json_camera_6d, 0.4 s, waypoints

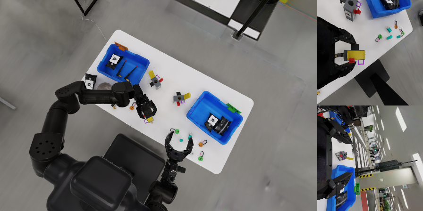R 135 144 892, 34 -92 18, 92 37 14, 104. L -61 60 1055, 20 52 83, -89 45 -7, 71. Camera 1152, 0 -17 -98
{"right": {"position": [0.135, 0.144, 0.892], "rotation": [0.198, -0.118, -0.973, 0.918, 0.370, 0.142], "gripper": 0.104}, "left": {"position": [-0.061, 0.060, 1.055], "rotation": [0.410, 0.723, -0.555, -0.890, 0.450, -0.072], "gripper": 0.071}}

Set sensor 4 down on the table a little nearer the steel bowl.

{"right": {"position": [0.135, 0.144, 0.892], "rotation": [0.198, -0.118, -0.973, 0.918, 0.370, 0.142], "gripper": 0.104}, "left": {"position": [-0.083, 0.073, 1.059], "rotation": [0.315, 0.764, -0.563, -0.937, 0.345, -0.055], "gripper": 0.030}}
